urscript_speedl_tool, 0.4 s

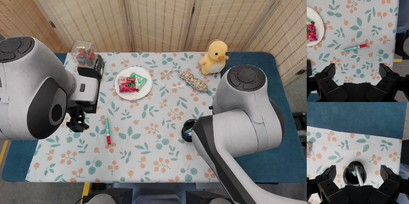R 232 621 191, 17 99 3, 8 1 -100, 85. L -227 552 198, 2 100 1, -1 1 -100, 85. Camera 861, -1 92 40, 100 1 0

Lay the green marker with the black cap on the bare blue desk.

speedl(in_tool([-0.063, -0.024, 0.055, 0.04, 0.22, -0.14]), a=5) # right
rq_move(0) # right
speedl(in_tool([0.000, 0.000, 0.000, 0.00, 0.00, 0.00]), a=5) # left
rq_move(0) # left
